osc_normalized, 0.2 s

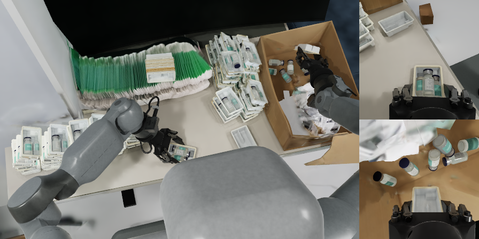R 653 -578 90, 87 -19 -46, 33 91 26, 60. L 403 -65 19, -26 -54 -80, -90 43 0, 63. Camera -18 38 1350, 38 -9 -92, -23 -97 0

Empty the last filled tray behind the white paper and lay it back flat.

[-0.009, 0.033, 0.031, 0.231, -0.046, -0.118, -0.30, 0.006, 0.017, 0.037, 0.000, 0.000, 0.000, -0.68]
